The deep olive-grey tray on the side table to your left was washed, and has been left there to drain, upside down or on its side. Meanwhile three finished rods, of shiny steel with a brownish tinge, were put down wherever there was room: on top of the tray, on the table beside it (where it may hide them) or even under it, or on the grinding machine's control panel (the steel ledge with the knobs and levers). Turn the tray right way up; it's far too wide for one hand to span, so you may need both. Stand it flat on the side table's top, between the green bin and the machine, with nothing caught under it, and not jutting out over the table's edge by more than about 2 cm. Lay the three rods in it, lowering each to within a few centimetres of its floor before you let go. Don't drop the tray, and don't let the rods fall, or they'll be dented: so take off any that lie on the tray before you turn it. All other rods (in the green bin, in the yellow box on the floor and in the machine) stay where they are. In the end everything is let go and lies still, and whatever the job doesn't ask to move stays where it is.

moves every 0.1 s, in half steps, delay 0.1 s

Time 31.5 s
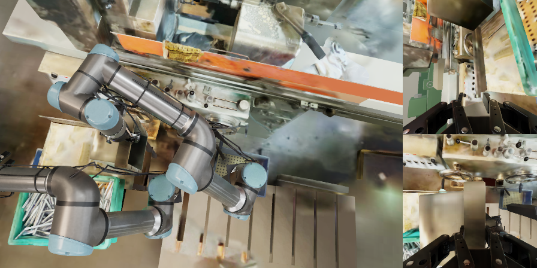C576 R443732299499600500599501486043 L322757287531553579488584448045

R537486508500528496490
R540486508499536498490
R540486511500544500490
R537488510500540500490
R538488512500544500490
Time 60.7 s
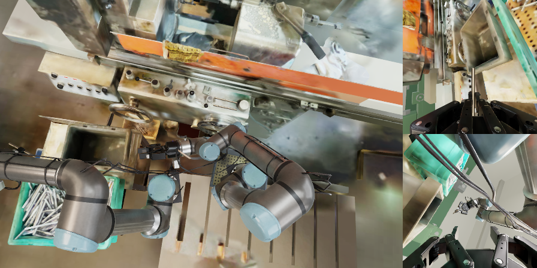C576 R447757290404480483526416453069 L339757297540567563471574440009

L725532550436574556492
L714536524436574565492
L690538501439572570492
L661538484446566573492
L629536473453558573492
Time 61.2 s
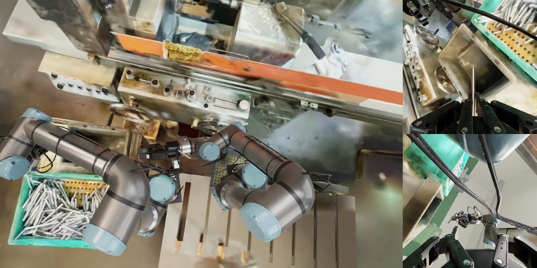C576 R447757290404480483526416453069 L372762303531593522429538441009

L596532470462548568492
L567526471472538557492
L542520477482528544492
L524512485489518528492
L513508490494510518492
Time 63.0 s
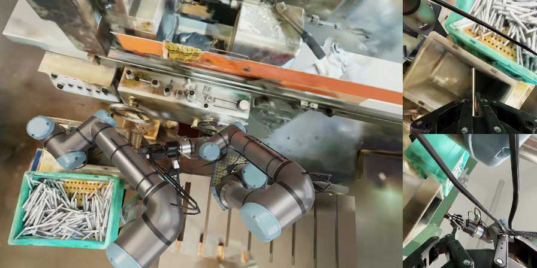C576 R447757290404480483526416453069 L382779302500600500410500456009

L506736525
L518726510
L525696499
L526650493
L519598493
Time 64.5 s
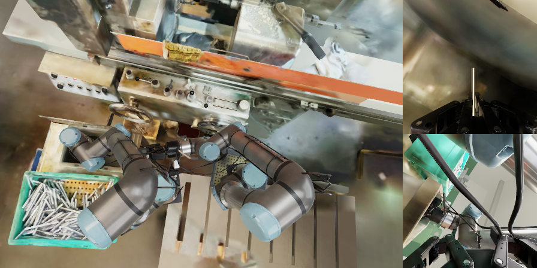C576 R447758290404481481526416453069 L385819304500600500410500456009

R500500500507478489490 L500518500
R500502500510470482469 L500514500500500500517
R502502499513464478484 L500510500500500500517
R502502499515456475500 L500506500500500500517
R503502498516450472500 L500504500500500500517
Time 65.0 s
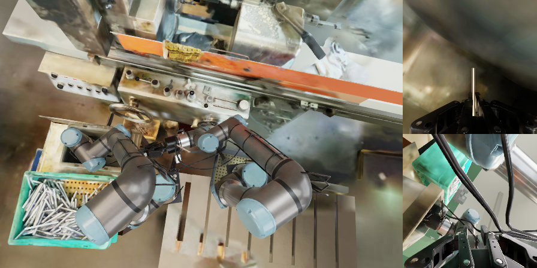C576 R447758289407491465526416452031 L385822304500600500410500456018

R503502498513458476500 L500498500500500500540
R503502498510468482500 L500492500500500500540
R503502501508478486500 L500488500500500500540
R501502502505484490500 L500484500500500500540
R499502503505488492500 L498482501500500500531
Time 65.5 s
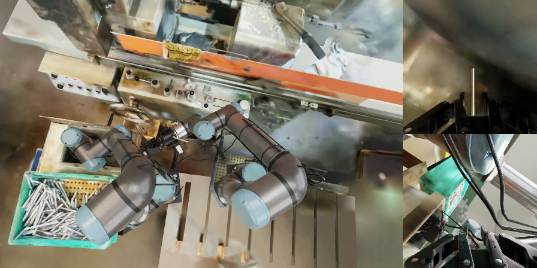C576 R448758289415503447527416452031 L385821304500600500410500456054

R498500501503490493500 L498482501500500500516
R498500501502492496500 L498484501500500500505
R500500500502494496500 L498486501500500500505
R499500498501494497500 L498486501
R499500498501494497500 L498488501
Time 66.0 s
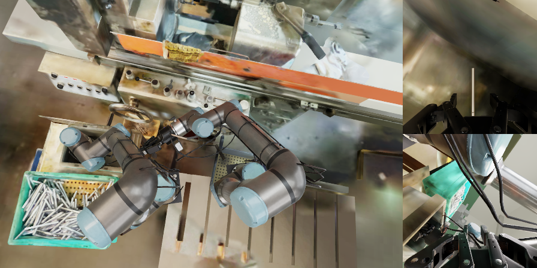C576 R448758289417506444526416452031 L385819304500600500410500456070

R499500498501494497500 L500488500
R499500498501496497500 L500488500
R500500500502496496500 L500488500
L498488501
R500500500502496496500 L498488501
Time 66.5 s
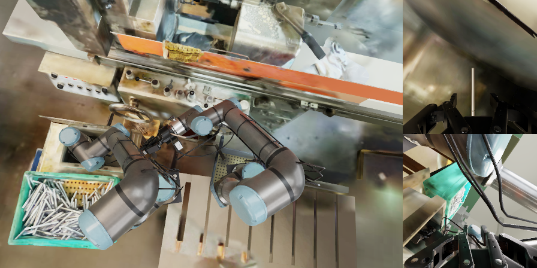C576 R448758289419508442526416453031 L385818304500600499410500456070

L498490501
R501500497502494499500 L498490501
R499498498502494499500 L498490501
R499500498502494499500 L498490501
R499500498505482490500 L500492500
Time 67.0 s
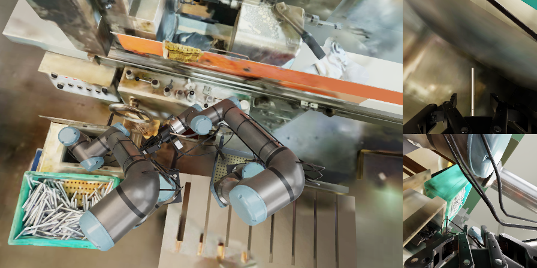C576 R448758289420509440526416452031 L385816304500600499410500456070

R501502497508470483500 L500492500
R502502496512460477500 L500494500
R503502498516452472500 L498496501
R503502498513462478500
R502502499510472485500
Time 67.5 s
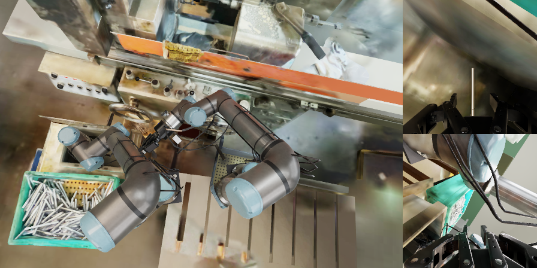C576 R448758288433520428526416452031 L385816304500600500410500456070

R502500499504484491500
R500500500502492496500
hold
hold
hold
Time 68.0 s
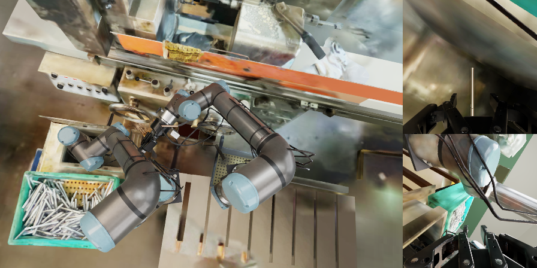C576 R448758289439524424526416452031 L385816304500600500410500456070

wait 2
L499490503
L495464510
L487424522
L484376531
L486332534
L492298529
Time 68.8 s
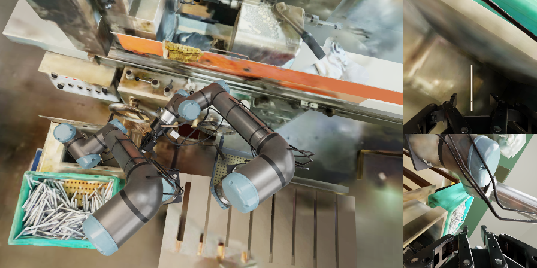C576 R448758288439524424527416452031 L383806307500600499410500456070

L504278518
L513278506
L520300495
L522344489
L518396491
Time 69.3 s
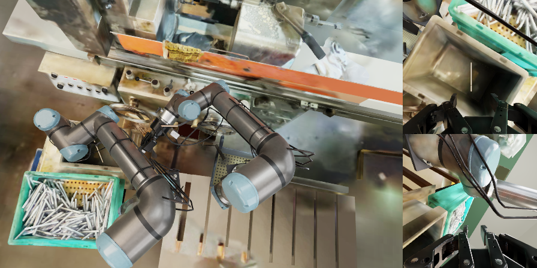C576 R448758288439524424527416452031 L384774308500600499410500456070

L512438493
L508468498
L504484500
L503492501
L501496502
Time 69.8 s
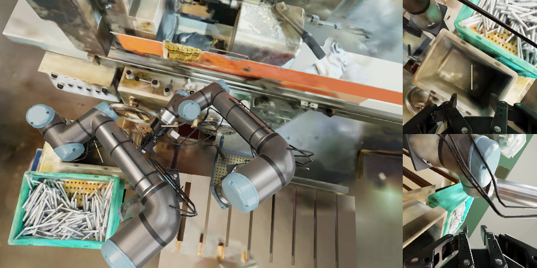C576 R448758288439524424527416452031 L386767308500600499410500456070

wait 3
L498500501502500496500
L492498502504494488500
L480494505509486476500
L462490507514476461500
L437484508520466448500
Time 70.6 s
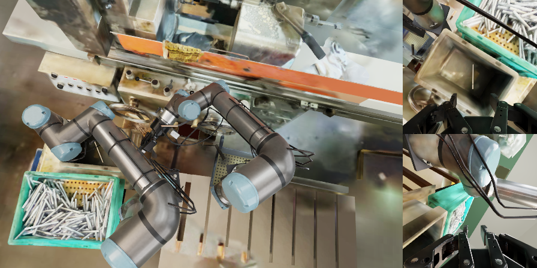C576 R448758288439524424527416452031 L384766308506600502412506454070

L408478507530456437500
L376472500540446431500
L341468489551438427500
L309464471560430429500
L282464445565424434500
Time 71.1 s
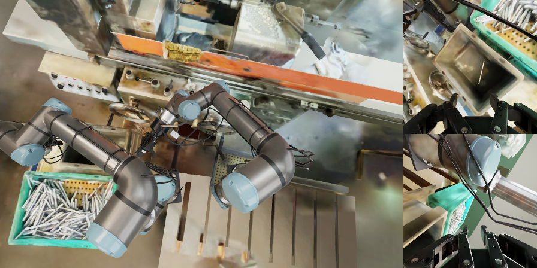C576 R448758288439524424527416452031 L368762309536590525435544438070

L264468419568422442500
L314476428553438461500
L317482410550440467500
L332486401547446474500
L344490398543450478500
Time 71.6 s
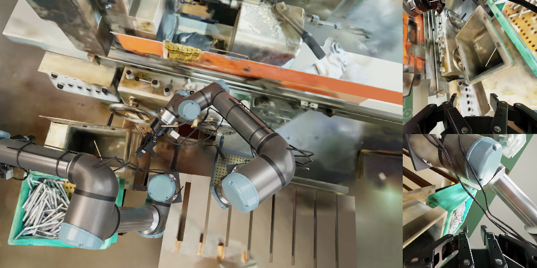C576 R448758288439524424527416452031 L338758298540566563472575440070

L375494410535460484500
L414498435524472490500
L449500458513482494500
L472502477508490498500
L486502488503496498500
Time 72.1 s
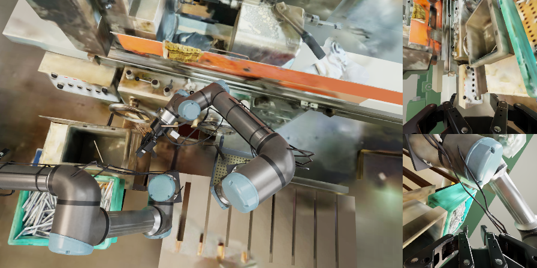C576 R448758288439524424527416452031 L323756288532554578487584448070

L492502495
L496502498
hold
hold
hold
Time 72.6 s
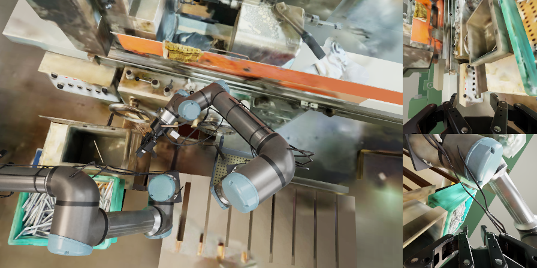C576 R448758288439524424527416452031 L322756288532553579488585448070

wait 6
R507502503503498498500
R530506515511496495500
R561516531522494489500
R600526554536492483500
R641540578550492474500
R676554601563494464500
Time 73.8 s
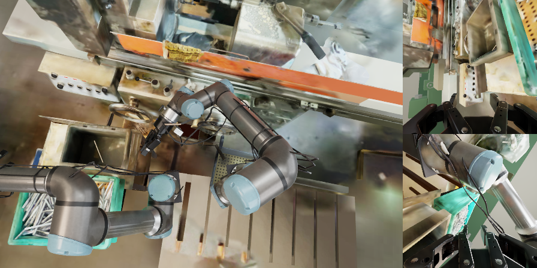C576 R457760293443535426524421444031 L322757287532553579488585448070

R707562625571498455500
R729566642576502444500
R681550612559504455500
R690544616559510450500
R693536614555514448500
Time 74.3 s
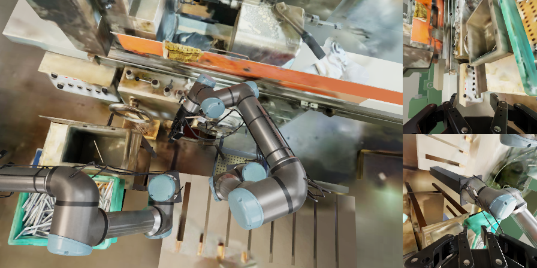C576 R486769311456570444508441420031 L322757287532553579488585448070

R698528614554516446500
R686520602548518448500
R649512580538516458500
R601506551525512471500
R560502529516506483500
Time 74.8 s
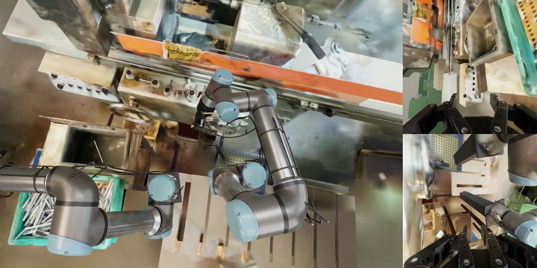C576 R512772325472590467489463408031 L322757287532553579488585448070

R531502516508504490500
R514500508504502495500
R507500503
hold
hold
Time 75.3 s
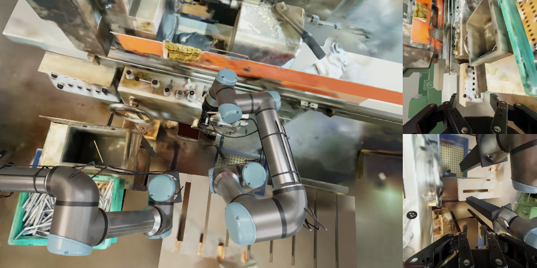C576 R516772327475592470486466407031 L322757287532553579488585448070

R506508510502500499500
R522528536509500495500
R546558572517498490500
R574588610525498483500
R603612639532500476500
R627624655536500471500
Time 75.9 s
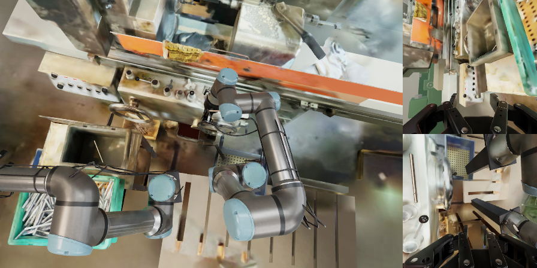C576 R522780337480595478485474404031 L322757287532553579488585448070

R641626655539502467500
R645618641536502467500
R633600618532504469500
R604574586525504475500
R571548555516502483500
